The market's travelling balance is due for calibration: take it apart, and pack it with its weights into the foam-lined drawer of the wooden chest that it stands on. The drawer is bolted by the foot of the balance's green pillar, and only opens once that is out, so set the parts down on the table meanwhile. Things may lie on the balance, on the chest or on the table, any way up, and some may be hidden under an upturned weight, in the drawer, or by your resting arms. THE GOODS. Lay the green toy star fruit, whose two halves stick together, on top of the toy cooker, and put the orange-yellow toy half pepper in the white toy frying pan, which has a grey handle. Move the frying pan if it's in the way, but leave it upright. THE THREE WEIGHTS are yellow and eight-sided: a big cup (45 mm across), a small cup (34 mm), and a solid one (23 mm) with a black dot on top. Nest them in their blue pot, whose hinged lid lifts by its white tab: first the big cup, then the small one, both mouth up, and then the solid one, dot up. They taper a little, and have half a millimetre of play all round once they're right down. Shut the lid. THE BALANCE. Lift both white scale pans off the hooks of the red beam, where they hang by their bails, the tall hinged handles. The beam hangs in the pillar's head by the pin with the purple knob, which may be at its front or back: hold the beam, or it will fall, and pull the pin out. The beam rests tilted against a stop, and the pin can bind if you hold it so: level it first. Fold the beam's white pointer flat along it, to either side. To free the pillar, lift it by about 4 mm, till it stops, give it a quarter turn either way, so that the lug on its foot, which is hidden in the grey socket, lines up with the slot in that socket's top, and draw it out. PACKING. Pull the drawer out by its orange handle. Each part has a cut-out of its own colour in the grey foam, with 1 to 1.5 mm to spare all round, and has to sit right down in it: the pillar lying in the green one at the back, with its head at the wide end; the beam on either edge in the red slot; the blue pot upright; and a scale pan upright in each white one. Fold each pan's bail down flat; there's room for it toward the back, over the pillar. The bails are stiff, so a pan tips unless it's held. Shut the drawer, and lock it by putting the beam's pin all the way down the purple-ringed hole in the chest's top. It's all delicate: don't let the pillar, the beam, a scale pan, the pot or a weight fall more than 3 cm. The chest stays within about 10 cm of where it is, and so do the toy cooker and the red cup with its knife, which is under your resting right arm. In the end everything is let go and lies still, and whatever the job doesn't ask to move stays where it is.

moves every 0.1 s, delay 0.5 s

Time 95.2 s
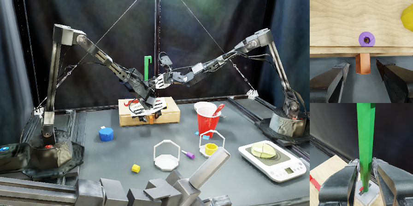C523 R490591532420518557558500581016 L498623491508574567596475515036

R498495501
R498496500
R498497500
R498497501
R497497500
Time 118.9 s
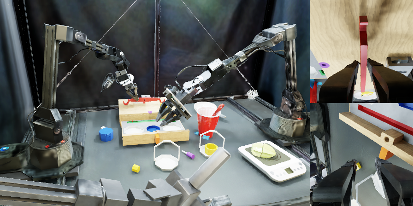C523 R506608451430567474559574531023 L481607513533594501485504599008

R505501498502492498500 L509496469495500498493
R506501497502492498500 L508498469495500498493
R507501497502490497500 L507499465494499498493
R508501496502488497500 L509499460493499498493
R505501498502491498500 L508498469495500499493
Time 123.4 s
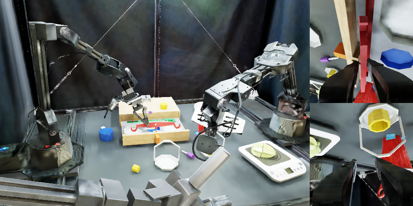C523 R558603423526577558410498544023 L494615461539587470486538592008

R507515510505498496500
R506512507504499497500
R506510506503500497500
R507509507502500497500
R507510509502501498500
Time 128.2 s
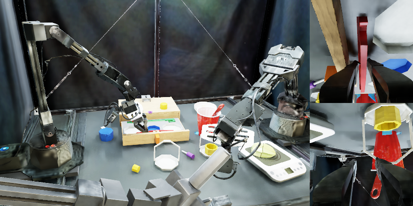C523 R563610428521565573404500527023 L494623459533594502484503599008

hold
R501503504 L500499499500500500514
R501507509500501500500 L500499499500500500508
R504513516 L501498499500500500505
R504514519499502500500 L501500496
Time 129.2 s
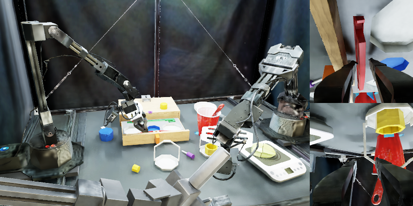C523 R564614432522564573404501528023 L494623460534594504483502599014

R500501502 L504490501
L505489503
L505487503
L506486503
L505486504
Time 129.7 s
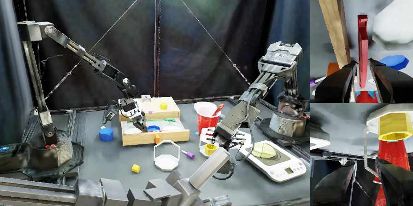C523 R565617436523565573404502529023 L493620459532595503484503599014

L505488506
L504491509
L504494509
L504495509
L504495509
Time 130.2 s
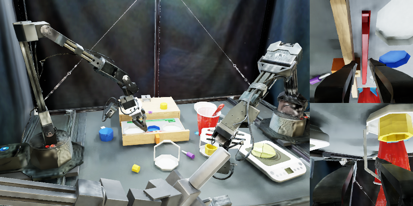C523 R565617436523565573404501529023 L493617457532595501485504599014

L504495509
L503496508
L502497505
L500499504
L499501502
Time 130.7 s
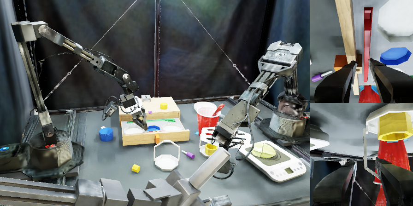C523 R565617436523565572404501529023 L493616457532595502485503599014

hold
hold
hold
hold
hold
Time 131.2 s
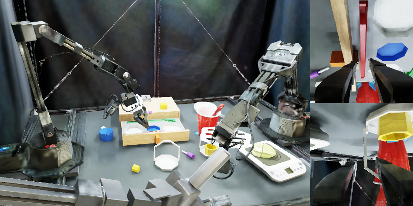C523 R565617436523565572404501529023 L494615459533594503484503599014

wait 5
R500500500500500500477 L493498501500502502540
R500500501500500500477 L486495501500504503540
R500500500500500500489 L473491503501507505535
L465488505501508507515
L467491503500507507505
L464493502500508508500
L460494501501509509500
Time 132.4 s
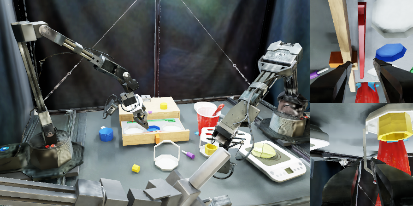C523 R565617436523565572404501529005 L492615459532595502486503599046

L457494502501510509500
R500497500 L456496502500510510500
R500494500 L454497502500511511500
R500492501 L457497501500510511500
R499481501 L456501502500511511500
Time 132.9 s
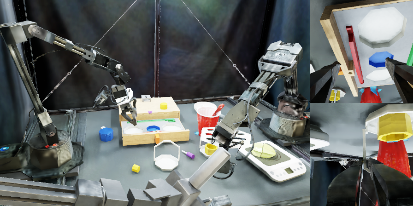C523 R565617436523565572404501529005 L479610462523597501498499600061

R499472501500499500496 L456506502500512512500
R492466507501496501496 L465514501500509509500
R485464511500493502496 L475521499499507507500
R476469519500491503496 L486520497499504505500
R470474525500491504496 L492518497499502503500
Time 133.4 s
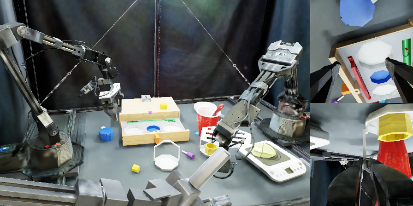C523 R566615436523565573404501529005 L461607464509600500514498599061

R469479527501492504496 L495514496499501502500
R470484529501492503496 L496511496
R470486530500491502496 L495508496498501502500
R470488533500490502496 L496506496498501503500
R480491524501494501496 L495506496498501503500
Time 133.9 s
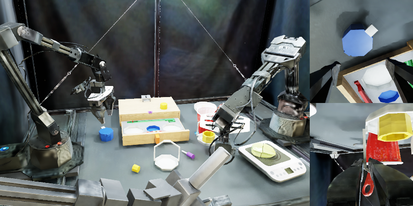C523 R560604442515565575402500519005 L452612465502600501522498597061

R481493524501494501496 L496506496498501502500
R479494528501492500496 L496505496
R475493534501491501496 L497504496
R482494527501495501496 L498502498
R483496527501494501496 L499502498
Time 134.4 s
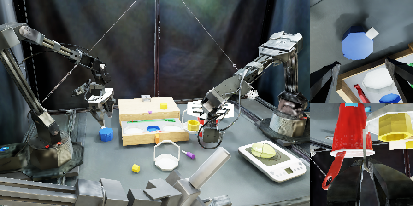C523 R548599454504565576400498507005 L452614465501600501523498597061

R481498530501492500496 L499501499
R478498534500490500496
R480502536501492500496
R483507530501493500496
R486509522501493500496
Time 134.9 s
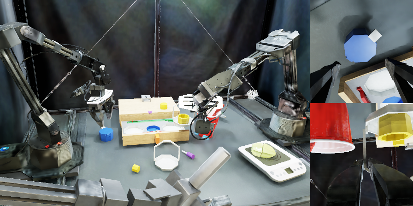C523 R540598465497565576400499497005 L452615465500600500523500597061

R491505512501495500496
R494507507501497500496
R496509504
R497511504
R498511504
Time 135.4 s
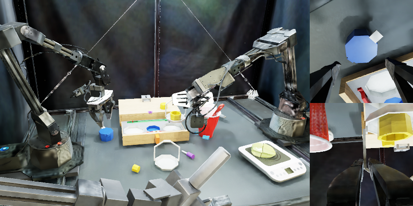C523 R533601477489566575401500485005 L451615464500600500523500597061

R498512504
R498512503
R498512504
R499513505
R499513504
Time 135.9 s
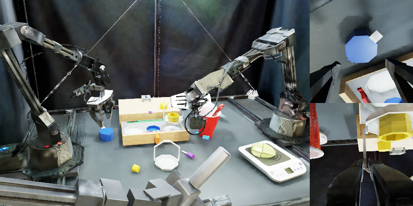C523 R532603478487566574402499483005 L451615464500600500523500597061

R499510503
R499508503
R499507503
R499506503
R499505503
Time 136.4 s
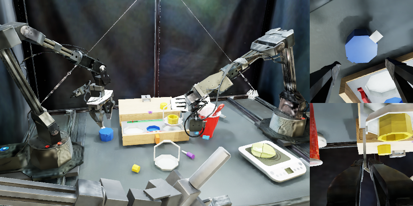C523 R532606479486566574402499483005 L451615464500600500524500597061

R500503502
R500501501
hold
hold
hold
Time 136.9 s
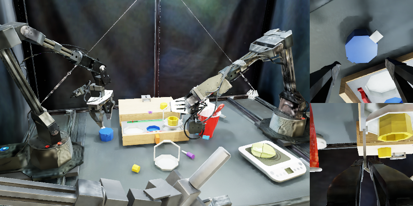C523 R532608479487565575402500483005 L451615464500600500524500597061

R499503499
R499507499
R499512499500501499496
R499515499
R499514499499501499496
R499512499
R499508502491500499496
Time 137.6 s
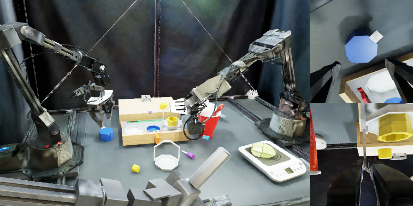C523 R532609479487565575401500483005 L451615464500600500524500597061

R499506504485500497496
R499504508479500496496
R499504508476500496496
R499505508474501497497
R498505507474502497497
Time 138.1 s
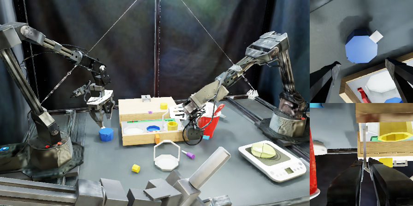C523 R531614479489566574401502484005 L451615464500600500524500597061

R498505505474502497497
R498505503474501497497
R498505504474501497497
R498506502474501497498
R499506502474501496498
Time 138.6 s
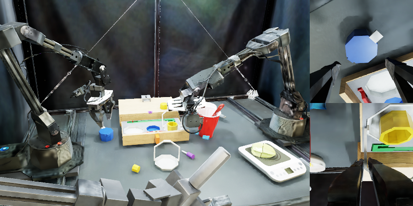C523 R531615483493587549402503482004 L451615464500600500523500597061

R497506502474501497498
R497507501474501496498
R497506501474501496498
R497506501474501497498
R498507500474501497498
